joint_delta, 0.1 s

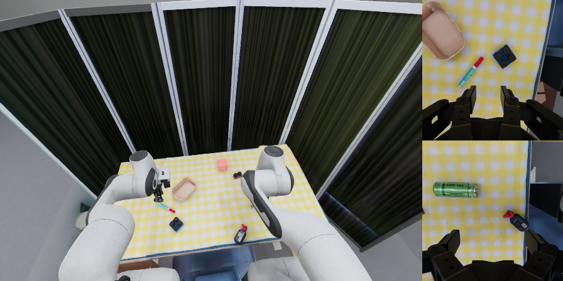R joints 0 -40 0 -153 0 113 44, 336 -250 313, 0 0 -100, -100 -2 0, 85. L joints 1 -28 1 -149 -2 119 38, 378 253 281, -2 -3 -100, -99 -15 3, 34. Camera -71 -7 1138, 70 -2 -72, -7 -100 -3

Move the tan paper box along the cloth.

L501614499561470522453499
